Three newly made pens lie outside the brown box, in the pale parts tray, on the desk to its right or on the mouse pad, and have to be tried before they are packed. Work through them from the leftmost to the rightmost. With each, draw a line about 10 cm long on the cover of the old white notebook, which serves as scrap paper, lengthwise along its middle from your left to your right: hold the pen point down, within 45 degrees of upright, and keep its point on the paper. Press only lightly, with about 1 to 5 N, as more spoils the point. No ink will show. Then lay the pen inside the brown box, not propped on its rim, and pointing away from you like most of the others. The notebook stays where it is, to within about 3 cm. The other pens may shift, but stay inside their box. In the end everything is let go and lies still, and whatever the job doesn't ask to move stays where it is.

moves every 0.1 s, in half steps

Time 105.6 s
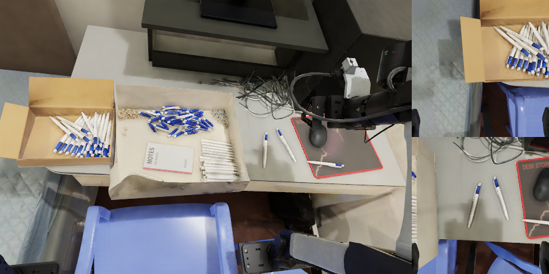C560 R588604325498588547600498508099 L401605308495589545599499512098

R500510502496502500460
R498522504492502501460
R497552512482506502460
R496580518472510504474
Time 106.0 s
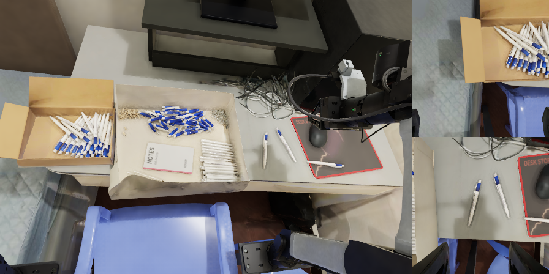C560 R588609326498590543600499507043 L401605308495589545599499512098

R492616529460516505484
R491638533452520506500
R489652535450524504500
R489656535448526504500
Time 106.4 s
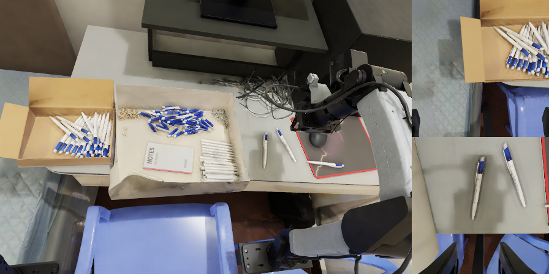C560 R586631331498598517600503499034 L401605308495589545599499512098

R491644531454524502500
R492632527458524502500
R492612519464520501500
R491598513466518501500
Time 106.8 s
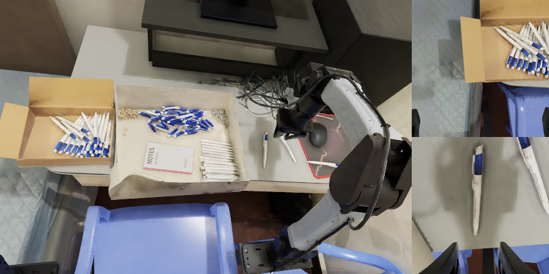C560 R585653337497600495599503488034 L401605308495589545599499512098

R491576507472514500500
R492558505476512500500
R492534503484508501500
R494520501488504501500
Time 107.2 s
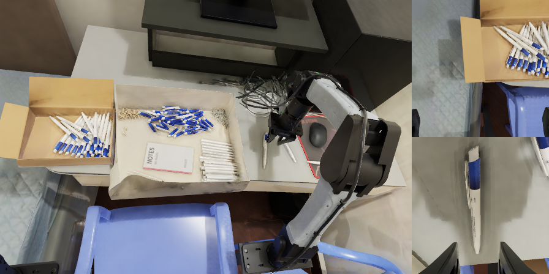C560 R585664338496599484599501483034 L401605308495589545599499512098

R494508497492502501500
R494500495494502501500
R494498495
R494498495494502501500
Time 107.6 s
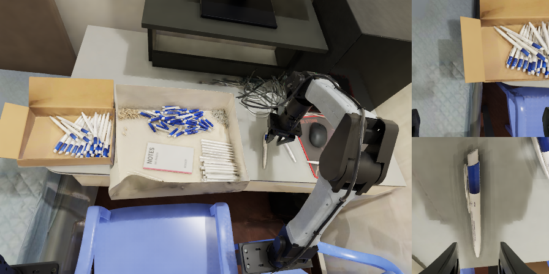C560 R585665338496599484598501482034 L401605308495589545599499512098

R493498493494502501500
R495498492494500501500
R495498492494500501500
R493498493494500501500
R493496493494500501500
R493498491492500501500
R493498491492500501500
R493496491492500501500
R493496491492500501500
R493498491492500501500
R495498490492500501500
R495498490492500501500
R493498489492500501500
R493498489492500501500
R493498489492500501500
R493498491492500501500
R493498491492500501500
R495498488492500501500
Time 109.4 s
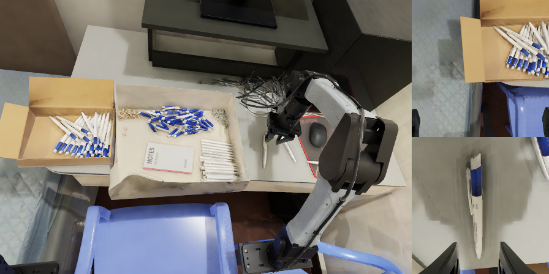C560 R584665339496599485598501483034 L401605308495589545599499512098

R497498486492502501500
R497498486492502501500
R497498486492502501500
R494504482488500501500
R494510478482500502500
R491522471474500502500
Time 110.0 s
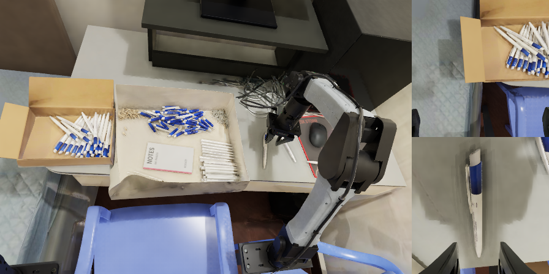C560 R584666338496598481598501482034 L401605308495589545599499512098

R489530465468498501500
R491534465470498501500
R491534469474498500500
R496528476482500502500
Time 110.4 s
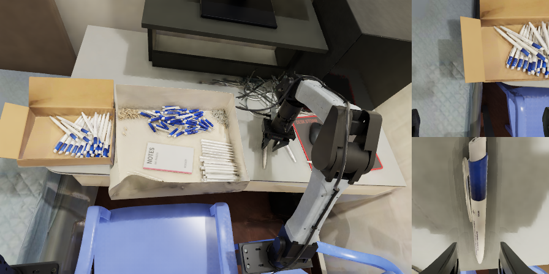C560 R583672335496595470599499483034 L401605308495589545599499512098

R496524480488500501500
R497522484492500501500
R499524484492500501500
R499524486492500501500
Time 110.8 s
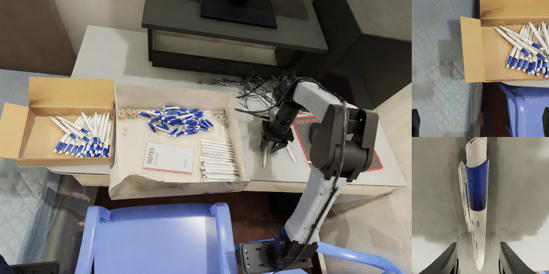C560 R583674335496595469599499483034 L401605308495589545599499512098

R499524486492500501500
R499520486494500501500
R499516484494500501500
R499512486494500501500
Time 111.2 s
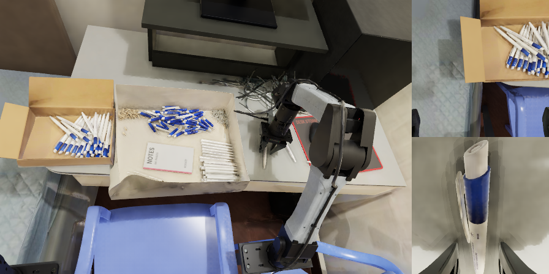C560 R583676335496595469599499483034 L401605308495589545599499512098

R499510486494500501500
R499510486494500501466
R499510486494500501466
R497510486494502501488
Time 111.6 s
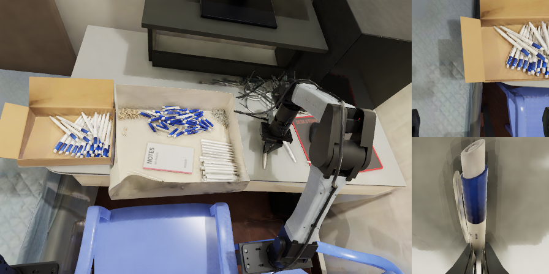C560 R583676335496595468599498483009 L401605308495589545599499512098

R497510486494502501492
R497510486494500501492
R497510486494500501492
R497496488496500500492
R497482492500500502492
R489454493506498501492
R483426493512498503492
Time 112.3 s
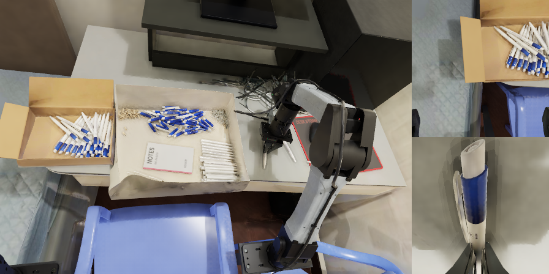C560 R583675335496595470599499483009 L401605308495589545599499512098

R463382493519494506492
R449352488523492508492
R429338486523492512492
R416336485525492514492
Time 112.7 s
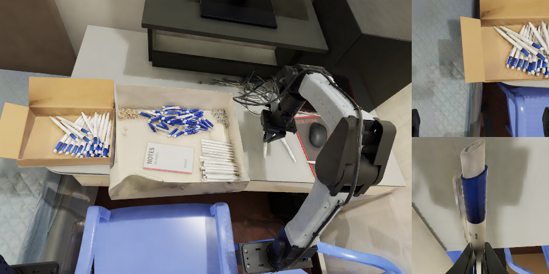C560 R575656336495598484599504489009 L401605308495589545599499512098

R398354481527492516492
R384370476532492517492
R364412478536494517492
R352444487542496519492
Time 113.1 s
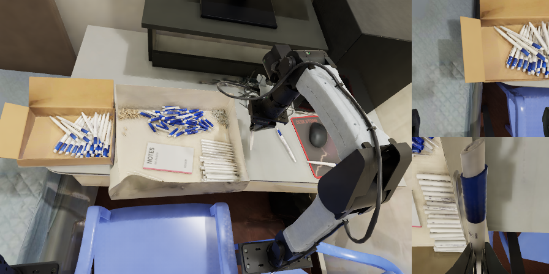C560 R555639334489599500599511499009 L401605308495589545599499512098

R345484497548500520492
R344512507550504522492
R345524521554508523492
R344520535560508525492
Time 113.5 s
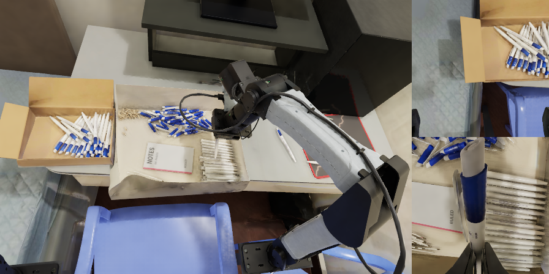C560 R530645327481597515598518508009 L401605308495589545599499512098

R347514543565510527492
R347506547567510528492
R360498550565512529492
R370498549559512529492
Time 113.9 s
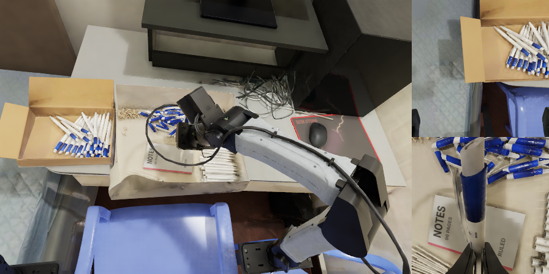C560 R507651327472588538596523515009 L401605308495589545599499512098

R392508547550512524492
R407514540542512519492
R431514536533510513492
R449512533527510512492
